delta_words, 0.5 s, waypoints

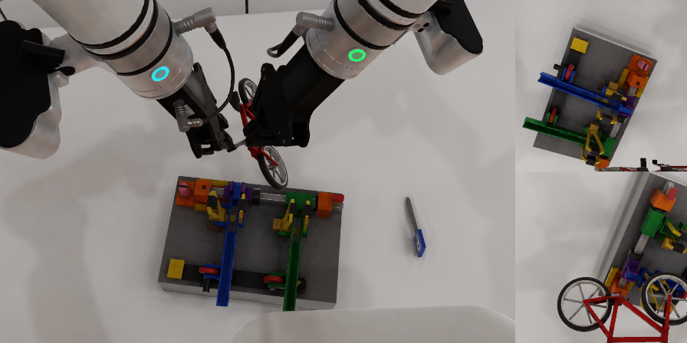R -2 511 282, -48 88 -9, 23 3 -97, 5. L -39 491 274, 26 96 12, -25 -5 97, 14. Camera 753, 0 91 43, 100 0 0

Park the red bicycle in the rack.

R right 0 close 5 L right 8 down 40 away 3 tipaway 0 close 1
